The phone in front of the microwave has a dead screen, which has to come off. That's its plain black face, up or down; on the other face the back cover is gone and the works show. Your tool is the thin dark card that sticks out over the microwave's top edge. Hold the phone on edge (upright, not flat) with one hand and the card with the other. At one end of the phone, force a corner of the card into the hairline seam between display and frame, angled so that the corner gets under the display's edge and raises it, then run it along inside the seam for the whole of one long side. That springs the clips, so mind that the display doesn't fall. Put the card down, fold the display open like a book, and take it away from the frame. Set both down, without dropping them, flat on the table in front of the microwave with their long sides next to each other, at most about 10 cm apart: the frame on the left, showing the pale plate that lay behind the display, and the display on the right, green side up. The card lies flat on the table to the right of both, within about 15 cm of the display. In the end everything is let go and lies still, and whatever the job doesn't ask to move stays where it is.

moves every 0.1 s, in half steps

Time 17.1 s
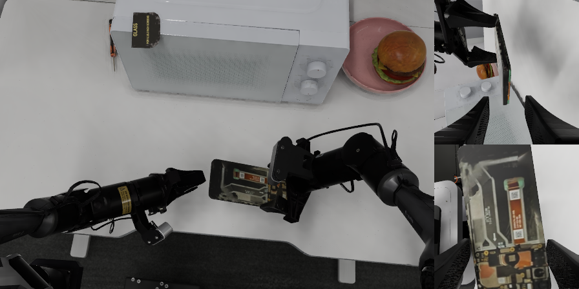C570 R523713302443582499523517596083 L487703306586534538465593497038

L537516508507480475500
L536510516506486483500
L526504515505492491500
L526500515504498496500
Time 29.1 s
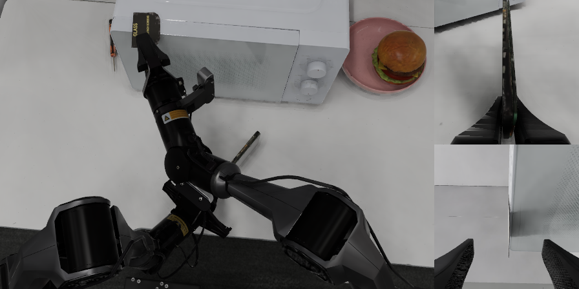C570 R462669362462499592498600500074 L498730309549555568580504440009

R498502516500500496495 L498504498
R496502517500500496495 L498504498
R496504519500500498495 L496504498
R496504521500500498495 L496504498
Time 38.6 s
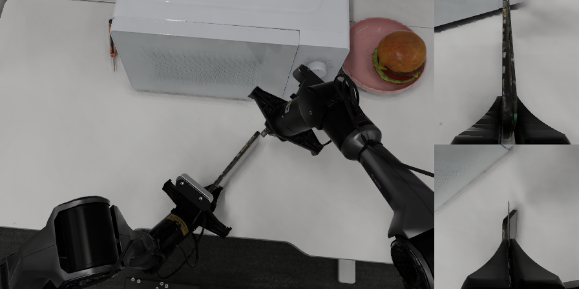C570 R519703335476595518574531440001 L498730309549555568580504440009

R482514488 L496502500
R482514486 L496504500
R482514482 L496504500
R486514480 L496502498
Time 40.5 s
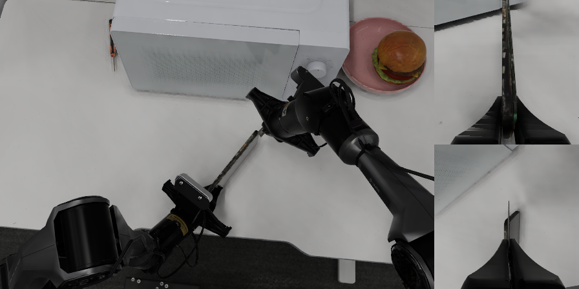C570 R518703335476594522573533440001 L497730309549555568580502440009

R490512483494498501499 L496502500
R490512483494500501499 L496502500
R490512483492500501499 L498504500
R490512483492500501499 L498504500
R490512483494498501499 L498502498
R490512483494498501499
R490512483494498501499
R494512487492500501499
R497512490492500501499 L498502500
R502512496494500501499
R504512502494500501499
R504510502
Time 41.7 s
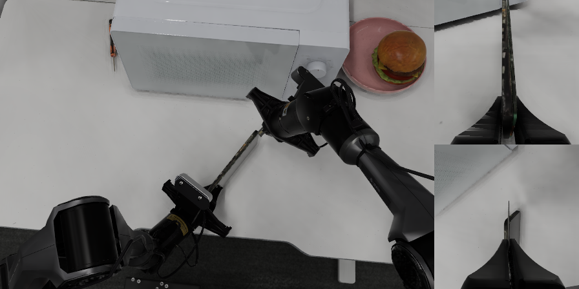C570 R518703335475594522572533440001 L497730309549555568580502440009

R504512502
R504512500
R500512496
R495512489
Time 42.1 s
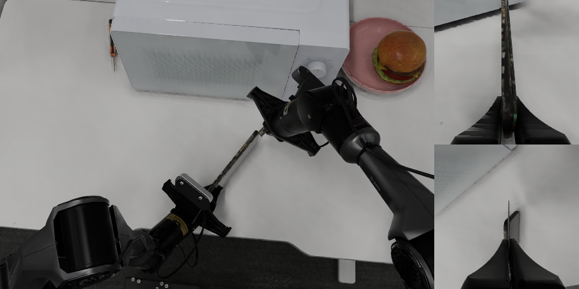C570 R518703335475594521572533439001 L497730309549555568580503440009

R494512487
R492512483
R492512483
R492512483
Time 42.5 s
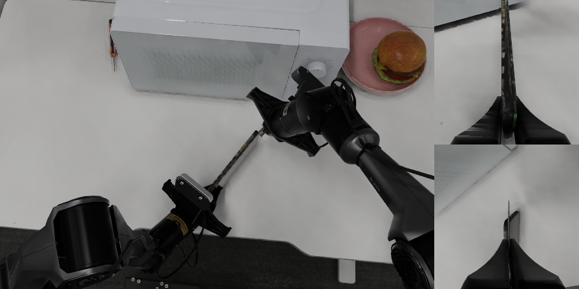C570 R518704335475594522572533439001 L497730309549555568580504440009

R492512483494498499499
R492512483494498499499
R492512483494498499499
R492512485
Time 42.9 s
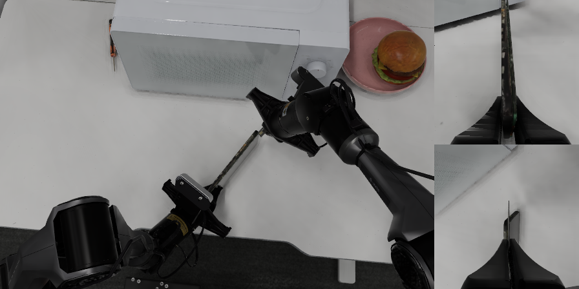C570 R518704335475594522573533440001 L497730309549555568580504440009

R492510485
R492510485
R492512485
R492510487
R492510487
R492510485
R492510487
R492510487
R492510487
R495512489492498499499
R495512493490498497499
R496512496487498495499
R496514500485498494499
R498514502485498494499
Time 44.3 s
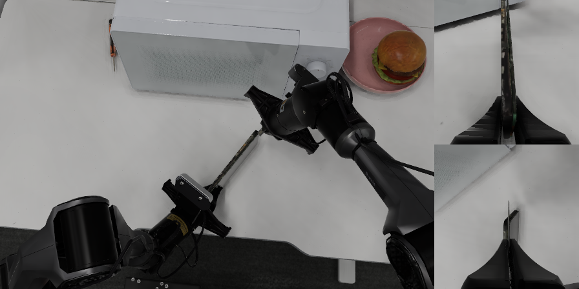C570 R517704336477596518574529439001 L497730309549555568580504440009

R498514504485498494499
R498514498490500497499
R497514490496500498499
R496508486500502502499
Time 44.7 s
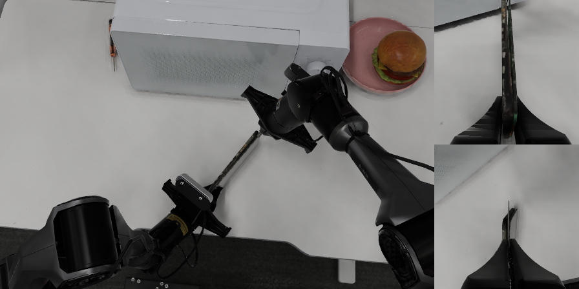C570 R517706335479597513575525439001 L497730309549555568579504439009

R496504486
R499496488504502504499
R499492492506502503499
R502490498506502503499
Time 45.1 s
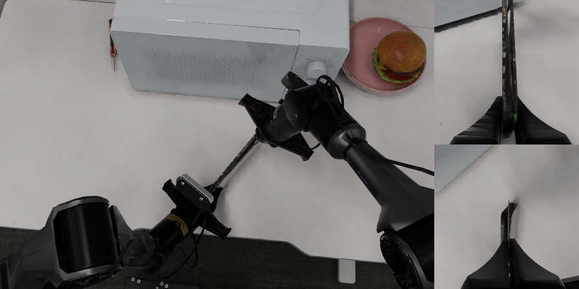C570 R515707332478597513575526439001 L498730309549555568579505439010

R504488502504502504499
R504488504
R507488505
R507488505
R507488505
R507488505
R507488505
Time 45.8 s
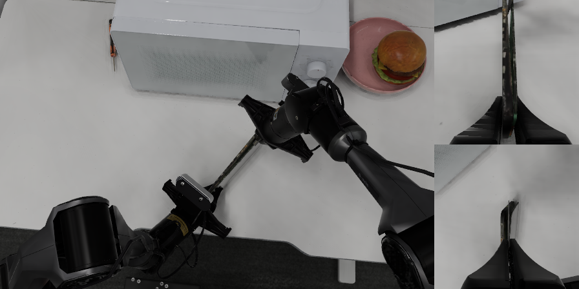C570 R515707332477596514574527439001 L498730309549555567579504439010

R507488505
R505490505
R505494505
R505496505
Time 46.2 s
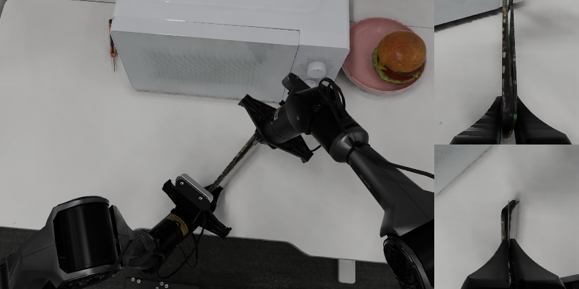C570 R515706332476596514574528439001 L498730309549555567580503440010

R505496505
R505496505
R505498505
R505496505
R505496505
R505496505
R505498505
R505496505
R503498506
R502498504
R502498504
R502498504
R502498504
R502498504
R502498504
R502498504
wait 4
R495498495
R493498489502500502499
R488496479504500504499
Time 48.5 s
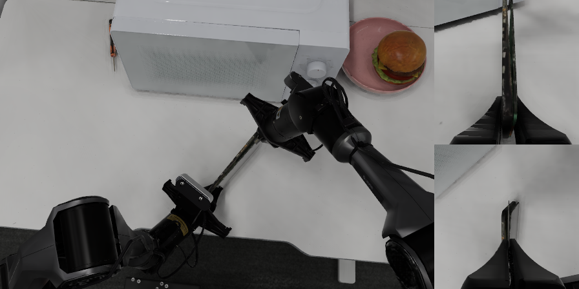C570 R516705332476596515574528439001 L498730309549555567580504439010

R485500474503500506499
R476504467501500506499
R470506463497500506499
R465506460493500507499
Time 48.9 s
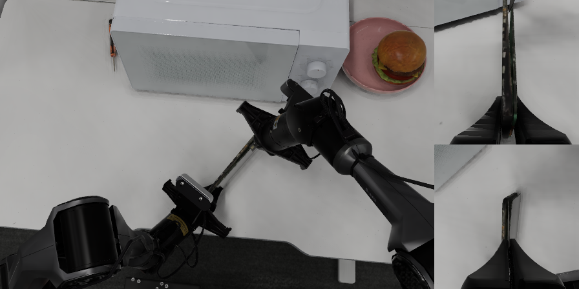C570 R513704328474595517574531441001 L498730309549555567579504439010

R465506458491500507499
R465504458491500507499
R467504458491500507499
R467506456491500507499
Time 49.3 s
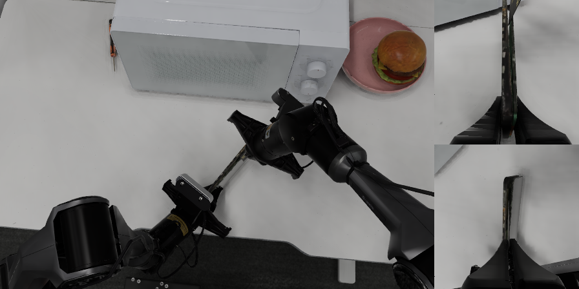C570 R509704323471595513574531441001 L497730309549555568579504439010

R464506454491500507499
R462506452491500507499
R462508450489498507499
R462508448489498507499
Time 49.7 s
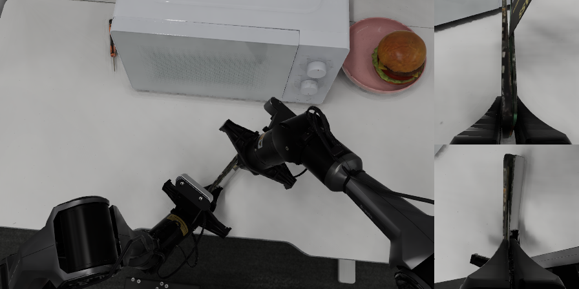C570 R504704317468594510574532441001 L497730309549555568580504440010

R462510450489498507499
R469510459491500505499
R472510463491500505499
R474508463490500503499
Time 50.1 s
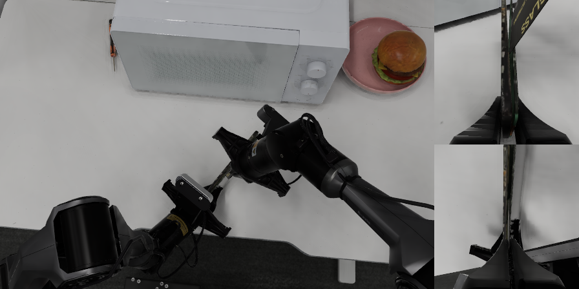C570 R501704313466594508574532441001 L497730309549555568580504440010

R474508463491500505499
R474508463491500505499
R478508470490500503499
R480510470492500503499
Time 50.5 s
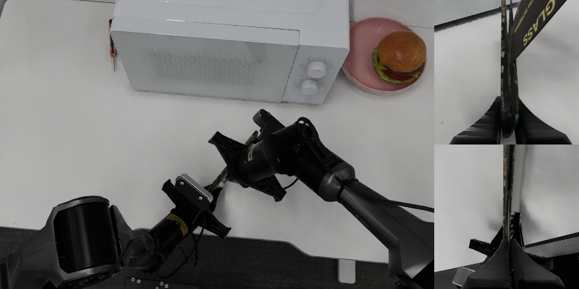C570 R499703311465593507574532441001 L497730309549555568580504440010

R478510468490500503499
R476510465490500503499
R478510466490500503499
R481510472492500503499
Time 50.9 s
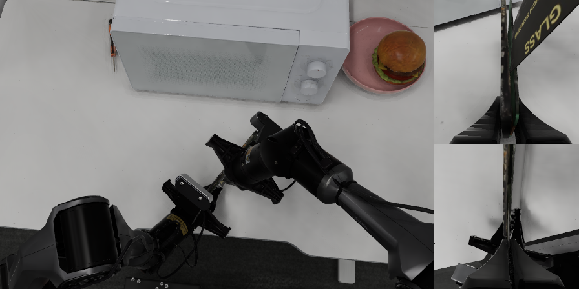C570 R498703309465593506574532441001 L497730309549555568580504440010

R483510474492500503499
R485510476492502503499
R485510476492502503499
R485510478492502503499
R485510478492500503499
R487510477492500503499
R487510477492500503499
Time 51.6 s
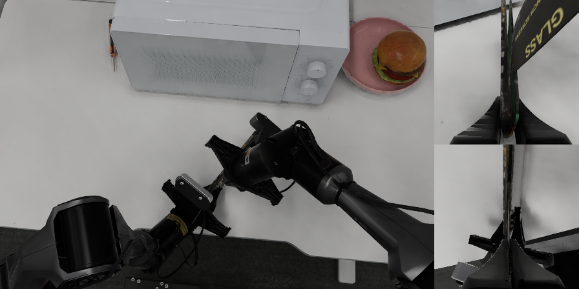C570 R498703309464593505574532440001 L497730309549555568580504440010

R488510479492500503499
R488510479494500501499
R488510479494500501499
R488510479494500501499
R488510481494500501499
R488508481494500501499
R490508481494500501499
R490510481494500501499
R490510481494500501499
R490510483494500501499
R490510483494500501499
R490508483494502501499
R490508483494502501499
R490508483494502501499
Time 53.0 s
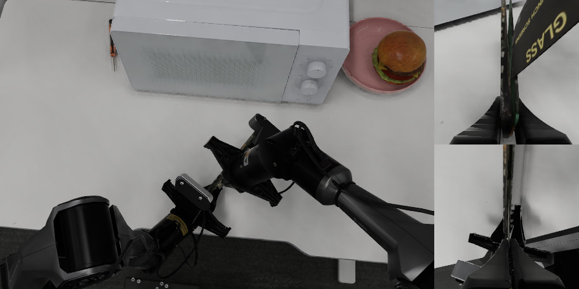C570 R497703308464593505574532440001 L497730309549555568580504440010

R490510483494500501499
R490510483
R490508483
R492510483
R492510485
R492508485
R490510487490500499499 L500500500500500500514
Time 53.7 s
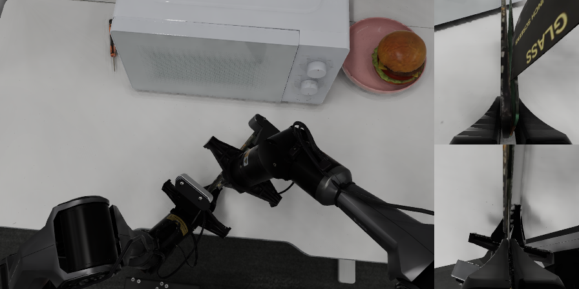C570 R497703308464593505574532440001 L497730309548556567580504440013

R491512491488500499499
R491512495484500498499 L500498500502500500495
R492514501483498496499 L502494502504500498495
R494514501483498496499 L502492502504500498495
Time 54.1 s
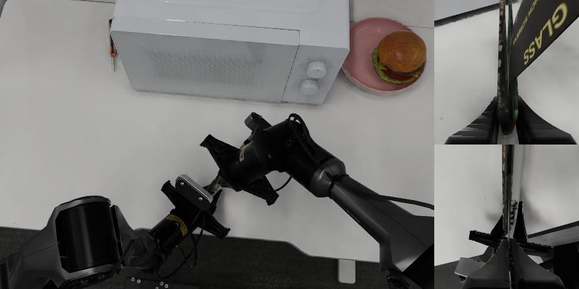C570 R496704308464593499574528439001 L497731308548557567580504440015

R496514498486498498499 L502492504504500498495
R497510494490498501499 L504490504504500498495
R495508491493498505499 L502490504
R495506491495500507499 L502490504
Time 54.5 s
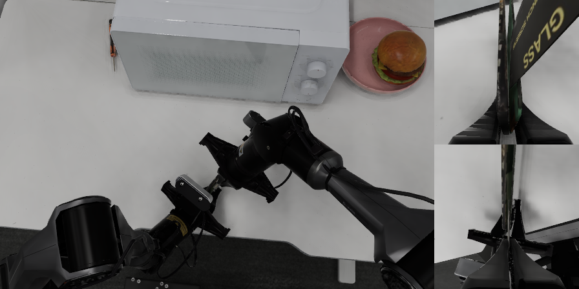C570 R495704308464593494575526439001 L497731308548557567580504440011

R495508489497500506499 L504490504
R499508490 L504490504
R499506492 L502490504
R499506494 L502490504
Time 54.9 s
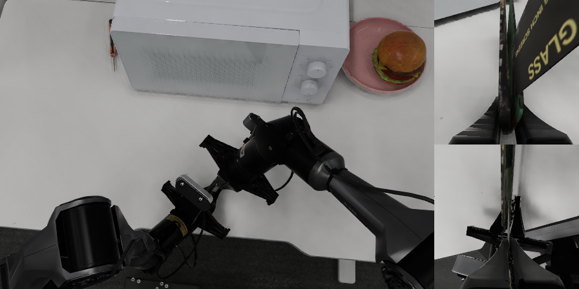C570 R495704307462592493575526440001 L497731308548557567579504439011

R500506496 L502490504
R500506496 L502490504
R500506496 L502490504
R500506496 L502490504
R500506496 L502492504
R500506496 L502492504
R500504498 L502492502
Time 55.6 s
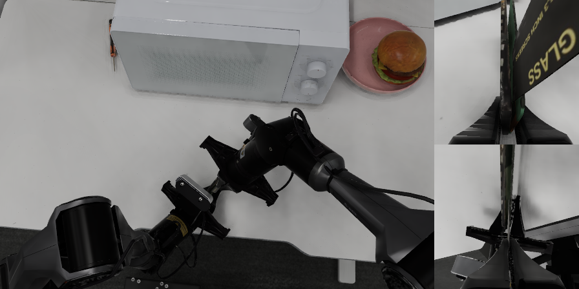C570 R495705306462592493575526439001 L497731308548557567579504439011

L502492504
L502492504
L502492504
L502492502
L502492502
L502494502
L502494504
R502502498502500502499 L502494504502500498505
R504504498507500505499 L502494502502500498505
R506506497513502511499 L502494502
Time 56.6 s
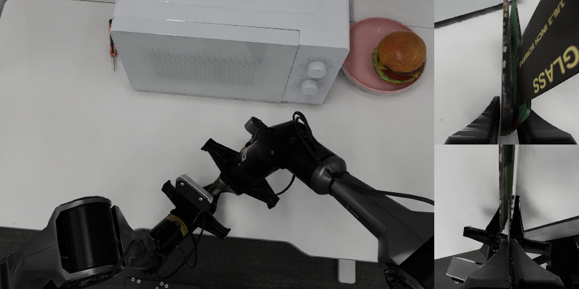C570 R496706306461592493575527439001 L497731308548556567579505439015

R506506499518502514499 L500496502
R508506499520502516499
R508506501520502516499
R508508501520502516499
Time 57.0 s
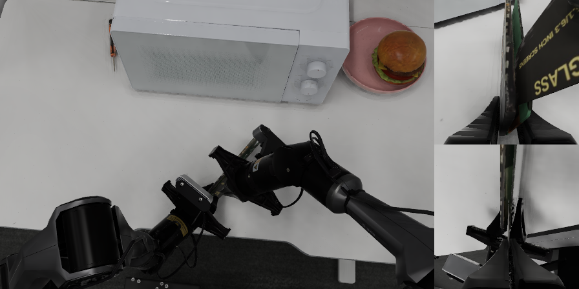C570 R497706305452588504570541442001 L497731308548556567579505439015

R508508501520504516499
R508508499520504516499
R510508499522502516499
R510510501522502516499
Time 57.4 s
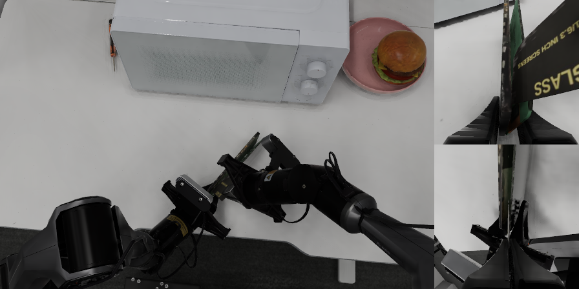C570 R498707304444582514565554446001 L497731308548556567579505439016

R512510501522502516499
R510510501518502512499
R508508501515502510499
R506504503511502505499
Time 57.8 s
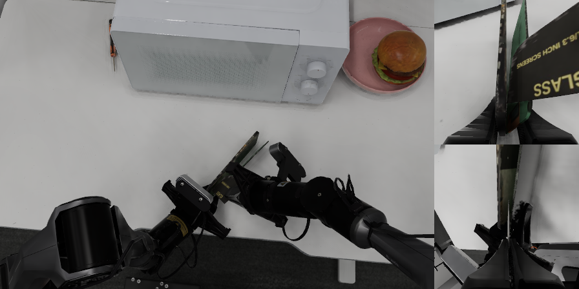C570 R499708303438575522559564450001 L497731308548556567579505439016

R505502505506502501499
R505502505
R505502505
R505502505
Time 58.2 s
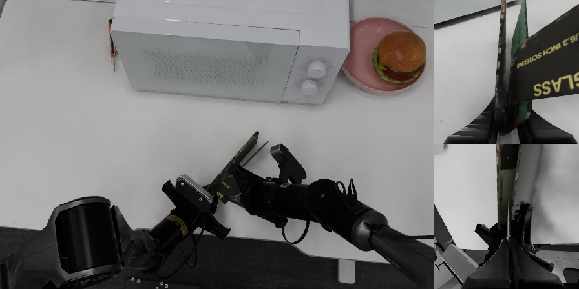C570 R499708303437574523558565451001 L497731308548556567579505439016

R505502505
R505502505
R505502505
R505502505
R503502506
R503502506
R505502505
R503502506
R507494505
R509488505
R513474505
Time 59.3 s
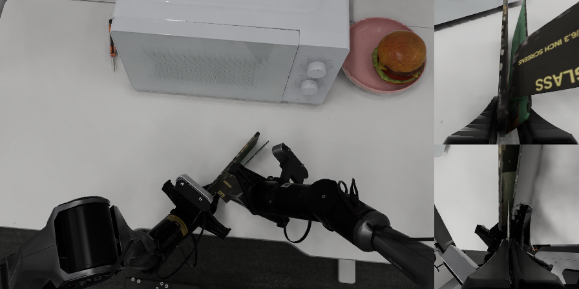C570 R501707303438575524559564451001 L497730308549555568579505439016

R513462505
R517456504
R516452502 L500504498
R540464499502498502499 L500504498
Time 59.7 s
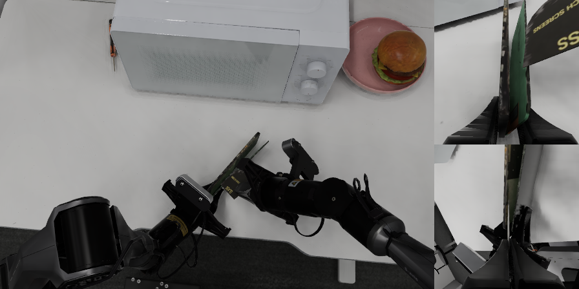C570 R505702304439575525559564451001 L497730308549555568579504439016

R560474497502498504499 L500504498
R574494495504498504499
R578510493504496504499 L498504500
R554510494502496504499 L498504500
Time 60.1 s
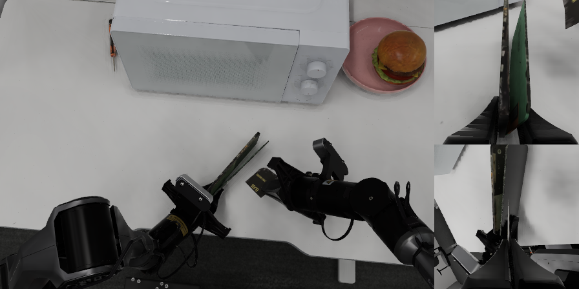C570 R518701304438574527557566451001 L497730308549555568579504439016

R539522508500494504499
R537538520498494504499
R528538519498494504499
R525548521496494504499
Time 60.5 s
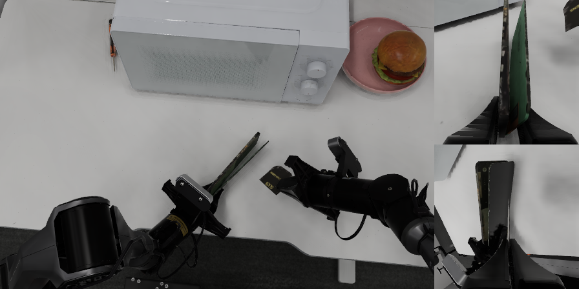C570 R525707307437573527557567452001 L497730308549555568579504439016

R523552526496492504499
R521550526496492504499
R517542524498494504499
R513534523498494504499
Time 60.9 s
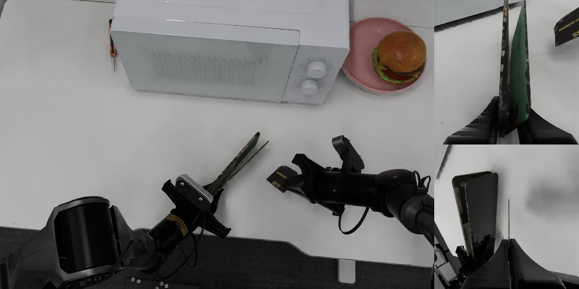C570 R529716311436573524558566452001 L497730308549555568579504439016

R509526521500496504499
R506520519
R502512516
R499510512
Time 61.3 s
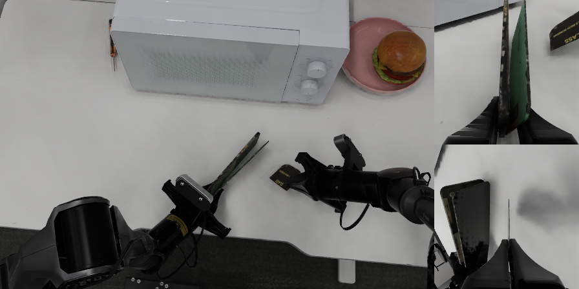C570 R531720312436573523558566452001 L497730308549555568579504439016

R495512509
R495512509
R495512507
R497512506
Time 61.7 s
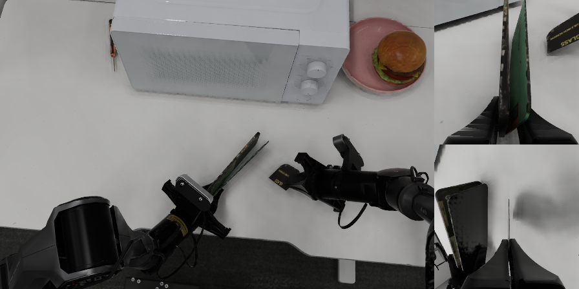C570 R531722313435573523558566453001 L497730308549555568579505439016

R496514504
R496510502
R496506502
R498504500
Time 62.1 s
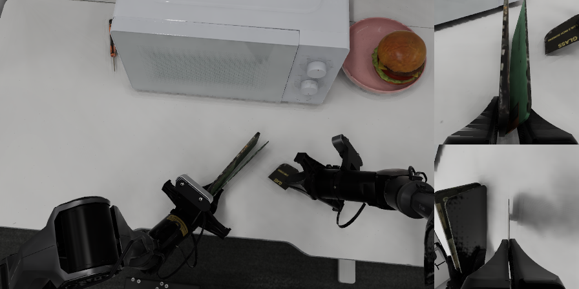C570 R531723314435572523558567453001 L497730308549556567579505439016

hold
hold
hold
R498502498
hold
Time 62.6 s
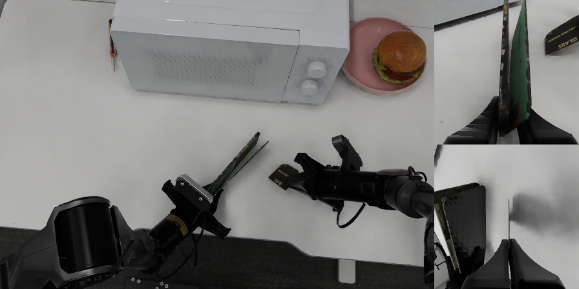C570 R531723314435572523558567453001 L497730308549556567579505439016

hold
hold
R496500500498498502540
R496500500498498502540
R496498500498498502540
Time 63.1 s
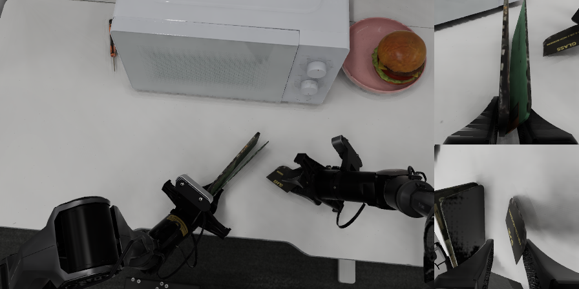C570 R531724313435572523558566452038 L497730308549556567579505439016

R498496502500498502534
R498496502500500502520
R498496502500500502507
R496496502
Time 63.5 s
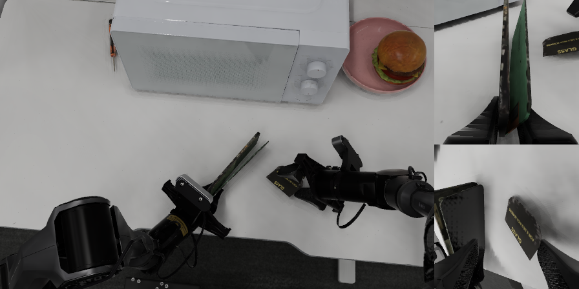C570 R531724313435572522557567452065 L497730308549556567579505439016

R496496502
R496496502
R502496502
R506496499
R521494493
R533494486
R534474482
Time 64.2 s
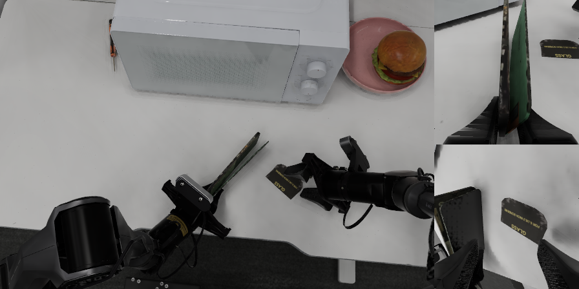C570 R535723313435572523556567451065 L497730308549556567579505439016

R530456480
R515428488500496498500
R503410494498498496500
R483422508490500487500
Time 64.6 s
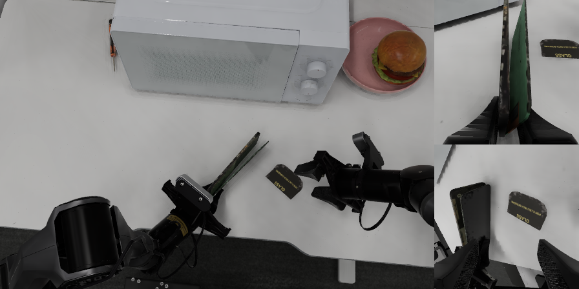C570 R538713312436573522558566452065 L497730308549556567579505439016

R466446516483500478500
R450470524476502469500
R449484532475504461500
R448490536475508459500
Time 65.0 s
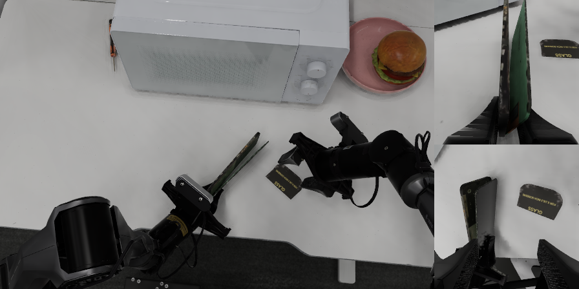C570 R529708315449585511569548445065 L497730308549556567579505439016

R450496538475508457500
R448496536475508459500
R447496532475506459500
R449500526480506464500
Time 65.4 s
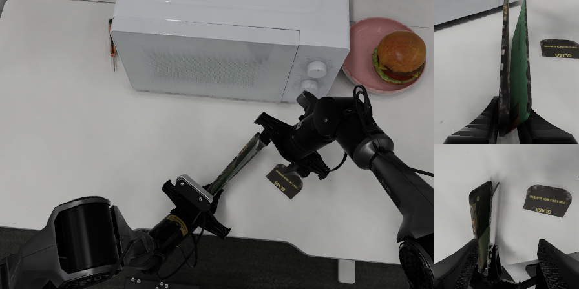C570 R520709322470595498576523439065 L497730308549556567579505439016

R454504519485504474500
R465504514490504481500
R471504511495502489500
R475506509499502494500
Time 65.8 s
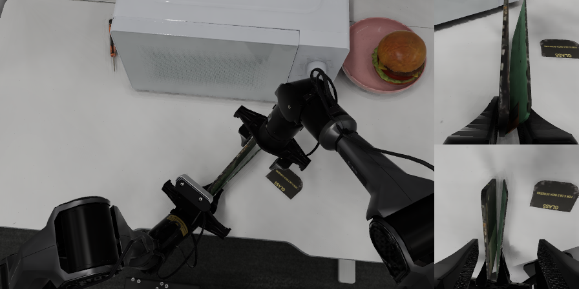C570 R514711324479597492577512437065 L497730308549556567579505439016

R477506507
R477504507
R481500508
R483500510
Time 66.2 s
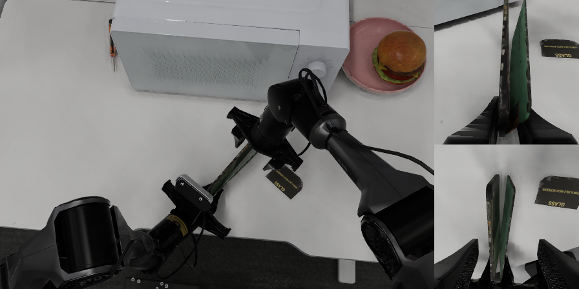C570 R511712324480598491577510436065 L497730308549556567579505439016

R481500510
R481502510
R485500510
R489498509
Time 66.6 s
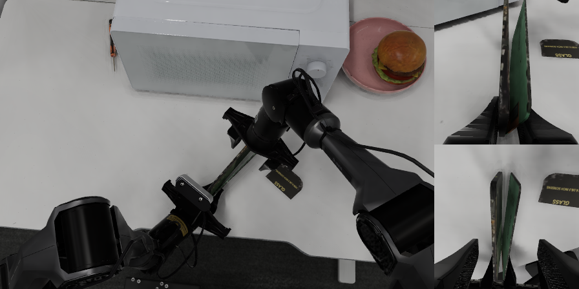C570 R509713324480598490577509436065 L497730308549556567579505439016

R491496509
R493496509
R493496509
R495496509
R495496507
R495494507
R495494507
R495496507
R495496509
R495494509
R495494507
R495496507
R495496509
